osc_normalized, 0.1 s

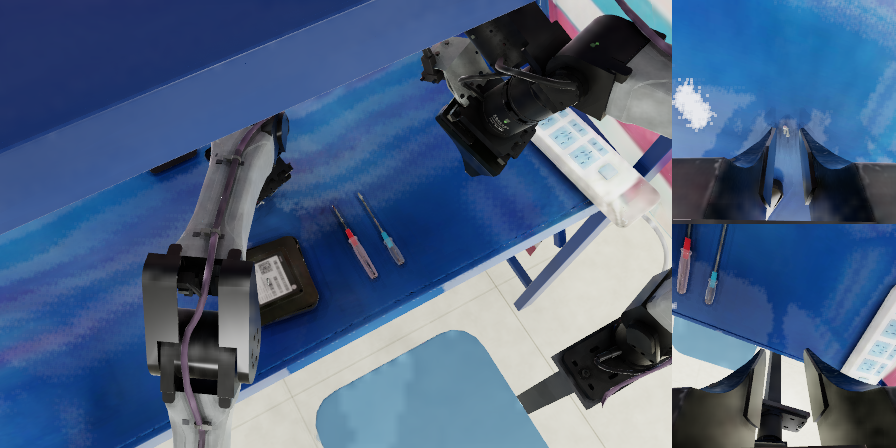R 292 -215 147, 37 18 -91, 42 -91 -1, 39. L 443 47 18, 35 10 -93, 25 -97 -1, 23. Camera 14 144 841, 37 -20 -91, -47 -88 0

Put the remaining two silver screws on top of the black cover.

[0.000, 0.000, 0.000, 0.000, 0.000, 0.000, 0.08, 0.003, 0.003, 0.000, 0.000, 0.000, 0.000, 0.45]
